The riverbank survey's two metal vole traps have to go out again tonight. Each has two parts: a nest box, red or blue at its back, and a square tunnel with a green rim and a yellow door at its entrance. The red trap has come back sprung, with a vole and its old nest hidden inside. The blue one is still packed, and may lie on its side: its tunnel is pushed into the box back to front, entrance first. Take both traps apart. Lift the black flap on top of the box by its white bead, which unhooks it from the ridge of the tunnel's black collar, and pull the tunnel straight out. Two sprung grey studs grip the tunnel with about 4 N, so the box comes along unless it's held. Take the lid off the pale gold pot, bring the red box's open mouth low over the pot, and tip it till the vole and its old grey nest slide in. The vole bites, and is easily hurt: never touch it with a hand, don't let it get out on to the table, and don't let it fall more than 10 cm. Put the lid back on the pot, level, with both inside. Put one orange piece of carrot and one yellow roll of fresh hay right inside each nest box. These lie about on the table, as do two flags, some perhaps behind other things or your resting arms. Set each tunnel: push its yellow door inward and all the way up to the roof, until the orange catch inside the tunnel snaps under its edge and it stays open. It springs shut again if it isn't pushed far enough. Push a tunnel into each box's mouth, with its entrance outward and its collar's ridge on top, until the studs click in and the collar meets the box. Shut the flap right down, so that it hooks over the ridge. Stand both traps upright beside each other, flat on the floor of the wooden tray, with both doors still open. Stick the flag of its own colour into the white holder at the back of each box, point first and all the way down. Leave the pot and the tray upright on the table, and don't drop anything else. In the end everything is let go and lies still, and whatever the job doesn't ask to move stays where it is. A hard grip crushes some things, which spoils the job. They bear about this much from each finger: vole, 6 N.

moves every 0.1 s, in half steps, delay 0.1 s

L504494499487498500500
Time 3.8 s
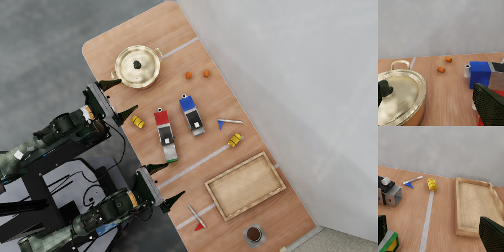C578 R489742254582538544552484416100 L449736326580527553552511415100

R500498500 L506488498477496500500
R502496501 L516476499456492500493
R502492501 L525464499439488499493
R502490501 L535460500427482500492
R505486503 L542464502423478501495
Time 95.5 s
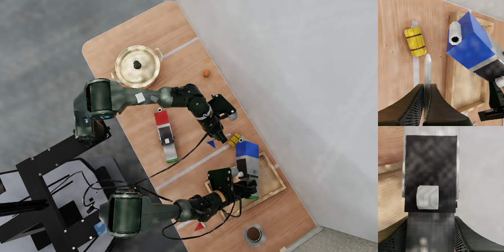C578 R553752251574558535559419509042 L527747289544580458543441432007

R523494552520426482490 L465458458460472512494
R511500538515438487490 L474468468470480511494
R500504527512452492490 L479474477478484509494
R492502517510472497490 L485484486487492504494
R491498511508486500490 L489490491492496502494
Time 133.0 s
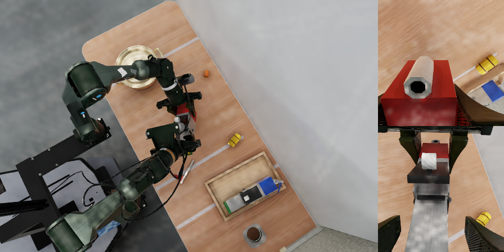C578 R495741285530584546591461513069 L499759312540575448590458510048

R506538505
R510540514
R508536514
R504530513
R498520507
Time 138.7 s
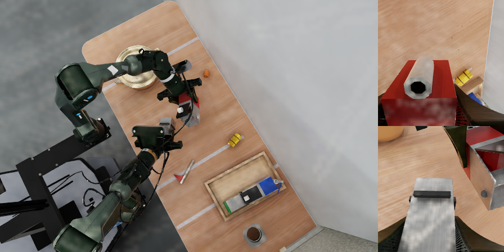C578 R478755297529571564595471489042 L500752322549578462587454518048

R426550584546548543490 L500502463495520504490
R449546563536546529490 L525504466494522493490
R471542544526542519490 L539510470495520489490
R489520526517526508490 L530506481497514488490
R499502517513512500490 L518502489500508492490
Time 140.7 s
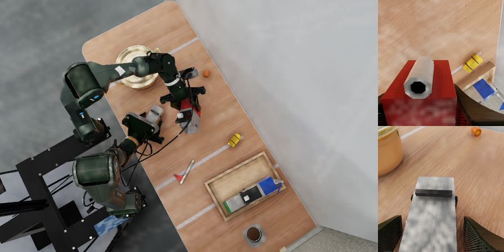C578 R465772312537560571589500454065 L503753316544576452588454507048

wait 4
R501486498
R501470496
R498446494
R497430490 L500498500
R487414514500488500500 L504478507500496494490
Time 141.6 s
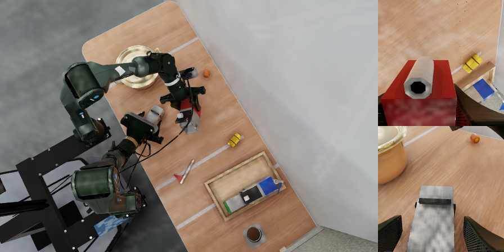C578 R465766311537559572589501454065 L503753316544576452588454507048

R478404540505474503500 L508458514500494487490
R477390563506456492494 L517418528503490476490
R485382569507446481494 L522386539503488466490
R489396570500444473492 L524360547505486459490
R494416566493450469495 L525348549504486455490
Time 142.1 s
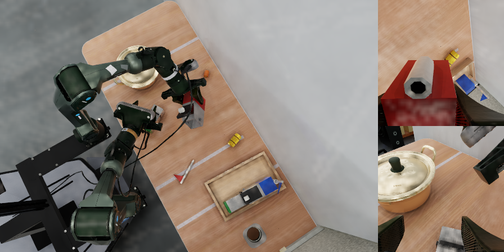C578 R462747320522556580597499474059 L507740320557570456580441511048

R490454574483456476493 L522342548503484453490
R487482583475458486495 L522342548503484453490
R474508595467454501500 L522348546504486455490
R465520602464448513500 L519356544504486457490
R465512587472450519500 L514388533503490466490
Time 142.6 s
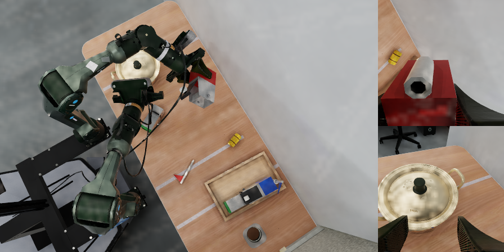C578 R459740337501565576599488508052 L513709330581549467556418516048

R470502567483456522500 L507416525501492475490
R481496537492472515500 L503454516500496487490
R490492517498486509500 L499478511500498494490
R498492507499496504500 L497490505
R502490506 L497494505
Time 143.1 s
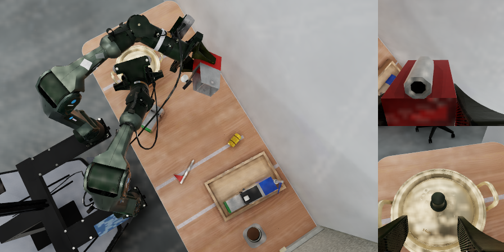C578 R454742347479572566595500530052 L515696334588538471544412517048

R504490505 L497496505
R503490503 L497496503
R503494503 L499496502
R502496501
hold
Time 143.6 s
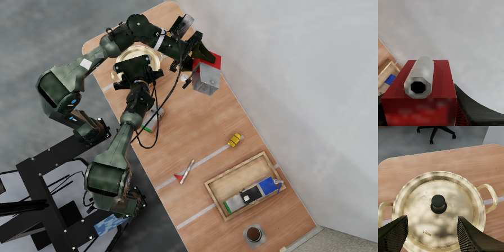C578 R454741348478572566595501531052 L515696335588537471543412517048

hold
hold
R498508509
R497516518
R493530533
R487540548
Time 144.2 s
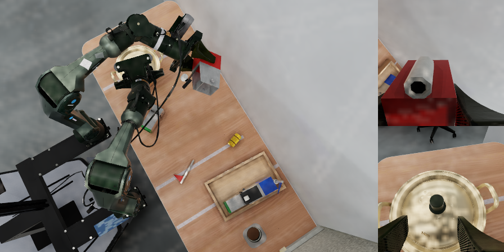C578 R455743349478573565595502531052 L515696335588537471543412517048

R484542553
R482540551
R485530542
R487522535
R491512526
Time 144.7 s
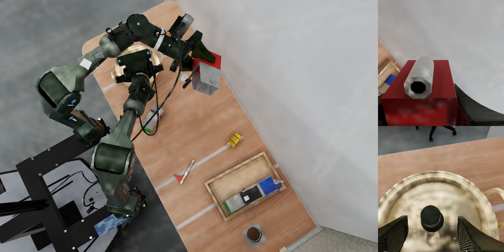C578 R453752358478573564595502530052 L515696335588537471543411517048

R491506519
R493502512
R494498508
R493496506
R493496506
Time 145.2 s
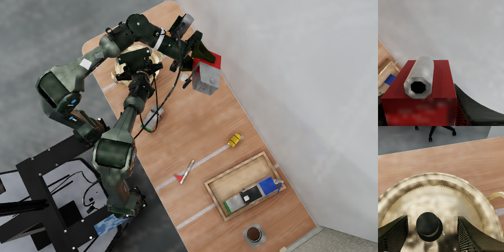C578 R452754360478573565595502530052 L515695335588537471543411517048

R493496506
R495496506
R495496504504498499460
R496498501504500499460
R498500501502500499463
R499502498500500500478
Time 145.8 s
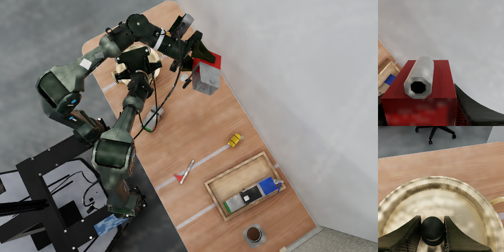C578 R451754361478571566595501531023 L515695335588537471543411517048

R501504496498500501478
R501504496498500501478
R501504496
R501502496
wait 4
R498488499
R498476499
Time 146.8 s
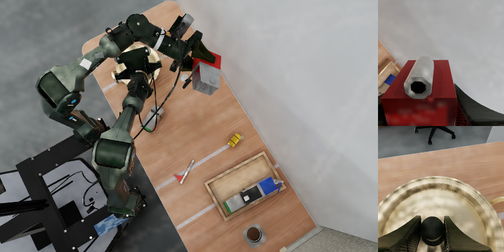C578 R451754361478572566595501530023 L515695335588537471543411517048

R498450501
R499426504 L499500502
R498410499506500500490 L495504504
R496404493508500498490 L492506507501498502490
R481416458508496498490 L473522516502496508490
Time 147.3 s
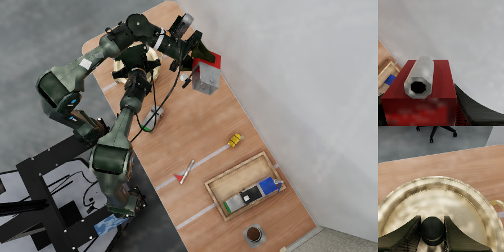C578 R451746359478573565595502531023 L515695335588537471543411517048

R470426425509494495490 L455538524501494512490
R468450391508494493490 L432558532499490519490
R473468370510492491490 L419572536498488521490
R504486370511498482490 L405582544494482523490
R531492377514502477490 L397586549490476524490
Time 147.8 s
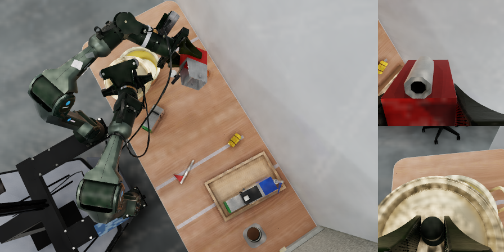C578 R446736338478572566594497535023 L503702341587543477548414520048

R576494403513512473490 L392588552483468522490
R614496425511520468490 L390588553477462521490
R643490463509526468490 L397582547474462518490
R657484488506530469490 L405576540473464516490
R664480511503530476490 L416570535473466514490
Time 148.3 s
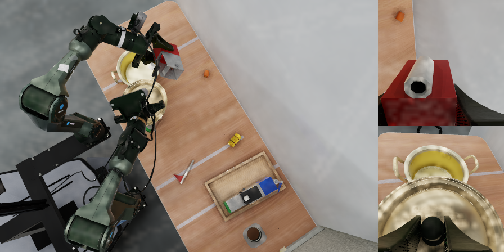C578 R463737319496572570594479526023 L481716353585552494550424541048

R666480527501530481490 L422564531475470516490
R665486544500530492490 L420566532478474519490
R657494552500532500490 L414570533482476524490
R626510568502528514490 L400578542487480533490
R594524581503526524490 L389586547491482542490
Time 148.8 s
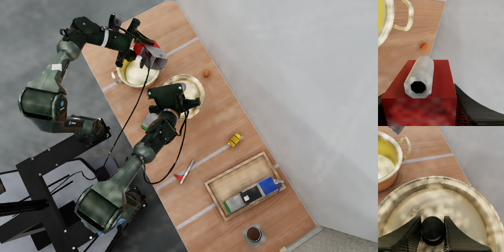C578 R494737325516573567596474506023 L464726362579561506546434559048

R539534591504520534490 L379584558502484549490
R496536595508516541490 L375576572513486552490
R469526580509512537490 L392558567515490546490
R455518567509506533490 L410546555515494537490
R469502544508504519490 L446532530507498523490
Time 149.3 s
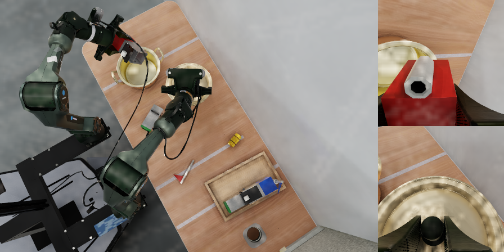C578 R499746340507576565600496495023 L442738374557580517559446560048

R487492527505502511490 L471522515502500514490
R501486516506502505490 L487516506498500507490
R504486513 L492516502
R504488513 L492516502
R503488512 L492516502
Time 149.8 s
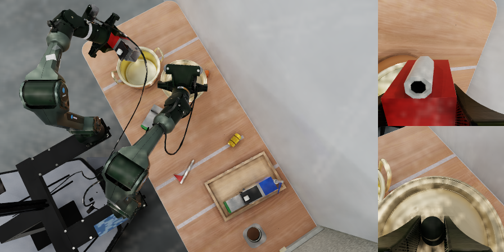C578 R495747344502575566600503494023 L438740376552583520562448559048

R505490509 L494512502
R504494505 L496508501
R501496504 L498504501
hold
hold
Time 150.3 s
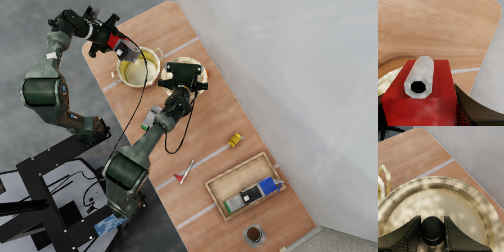C578 R496746345502574567600503493023 L437741377550584519563449559048

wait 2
L502502499502504508490
L504504501504508513490
L509504504510516526490
L513502509514520533490
L516502512517522539490
L516502512521522542490
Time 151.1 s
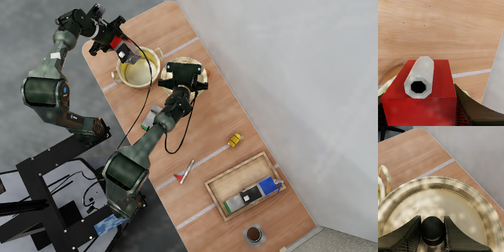C578 R496746345502574567600503493023 L438743377539590519575457550048

L516504512525520543490
L517504510527520542490
L519502509530518539490
L518502503530518539490
L518502497532516539490
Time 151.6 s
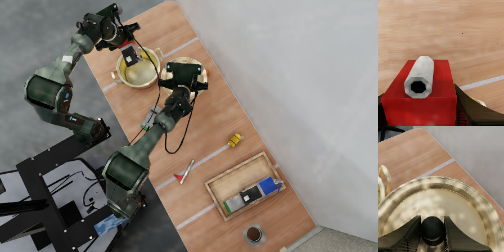C578 R496746345502574567600503493023 L442744379515594529591475532048

L517498495534516538490
L519494492537514535490
L519490492541514534490
L519488488544514531490
L519486486546512528490
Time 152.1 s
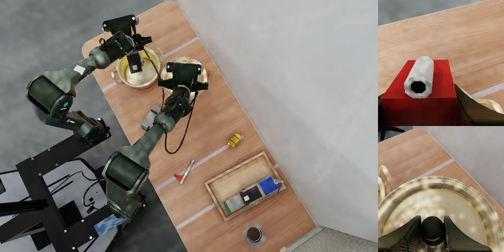C578 R496746345502574567600503493023 L447745377495587550598495518048

L516480485547512524490
L511476482547510524490
L506476484541506519490
L505474488537504514490
L499480496523502508490
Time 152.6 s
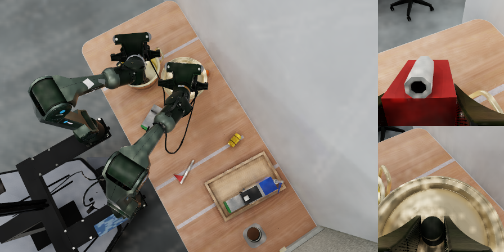C578 R496746345502574567600503493023 L452743373490568573599506509048

L494486500514500506490
L490492501506500507490
L489496499504500507490
L489496499504500507490
L489496499504500507490
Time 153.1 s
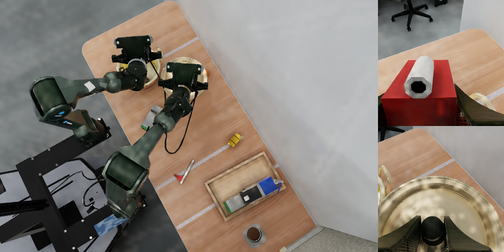C578 R496746345502574567600503493023 L453741373490563577599506508048

L488492501497498503490
L487488506491496496490
L485480513478494490490
L487470518469494480490
L492464521466494475490
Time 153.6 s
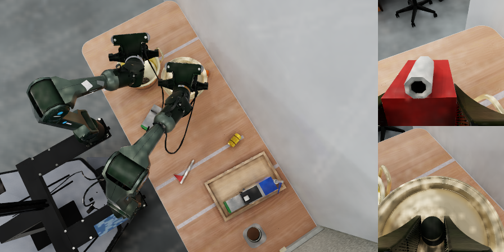C578 R496746345502574567600503493023 L450740373487568572599507511048

L495462520463496473490
L495462518464496469490
L492462517465496464490
L489464512466492462490
L488466510467490459490
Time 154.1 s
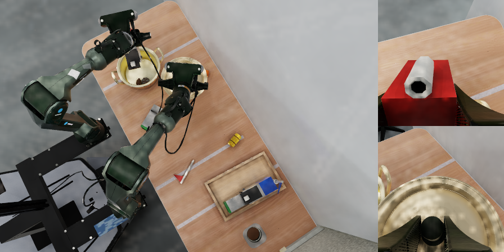C578 R496746345502574567600503493023 L445735377496586550598494519048

L490466509471488456490
L493468510471488456490
L497474511477492463490
L501478510483494470490
L505484511492496479490
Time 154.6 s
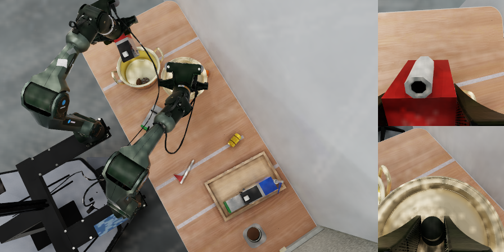C578 R496746345502574567600503493023 L441730378514595530591476534048

L509488510500498487490
L510490512504500493490
L508490512505500494490
L508490512505500494490
L508490512505500494490
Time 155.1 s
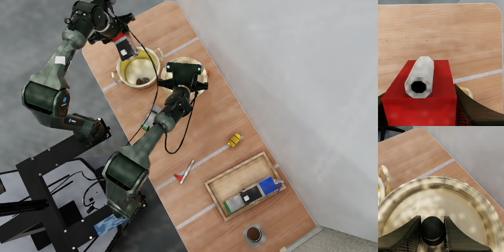C578 R496746345502574567600503493023 L440730378518595526589473536048

L507490510505500494490
L507492508505500496490
L504496507
L502496506
L501498504
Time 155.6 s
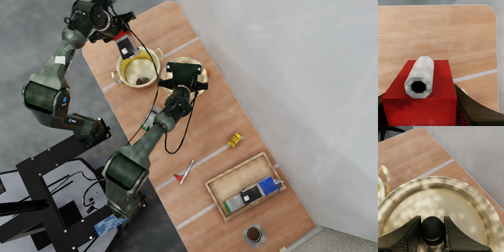C578 R496746345502574567600503493023 L442729379520594528589471535048

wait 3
R485486498502496499490 L496494507503498497490
R470470496506492500490 L492490517507496496490
R446458499506482500490 L489482528511494495490
R425454501506476500490 L487476535515492494490
R413458502504472501490 L488472537517490493490
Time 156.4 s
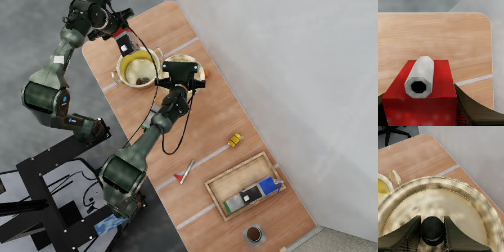C578 R492741346500572569600502498023 L440727382521592532587467536048

R409472508500470500490 L486474537517490493490
R406486513496472499490 L486474537517490493490
R408492519494472495490 L486472537519490492490
R434492515497480497490 L491478528515492494490
R437498520498484499490 L491478528513492494490
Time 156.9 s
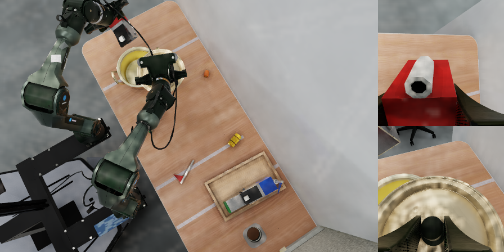C578 R473737349487573568598500518023 L438723389523587544583460538048

R436504529498486499490 L491476528513492494490
R427510536498484499490 L489474532515492494490
R441510527498488499490 L491480526513492494490
R444516531501492502490 L490482524511492495490
R444522537505496503490 L492484523511492495490
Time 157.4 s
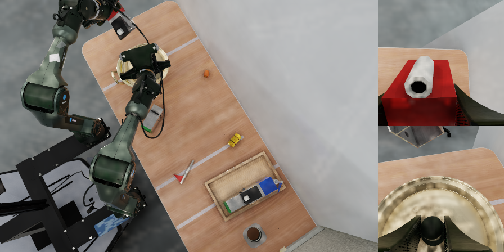C578 R460738354480574564596499530023 L436719395523582552580454537048

R452522537505498503490 L492484523509494495490
R465532529506500505490 L495488518507494496490
R481540520506502505490 L497492511505496496490
R491536513 L498494507
R497540503 L497496505
